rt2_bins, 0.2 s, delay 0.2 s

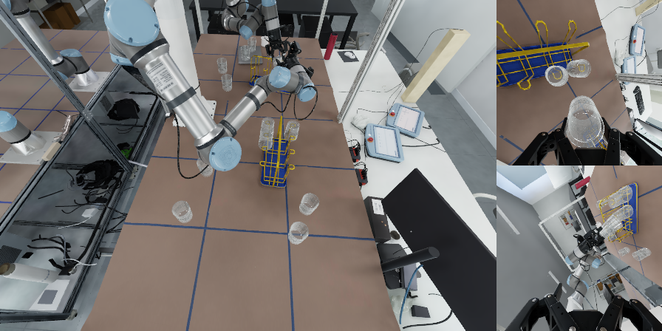R 528 -84 488, -27 96 5, -49 -10 -86, 88. L 541 180 301, 29 -33 -90, 78 -46 42, 71. Camera 403 -1122 1004, -2 57 -82, 100 5 1

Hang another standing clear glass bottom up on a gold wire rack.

0 128 128 128 128 128 128 0 115 147 123 140 142 142 139
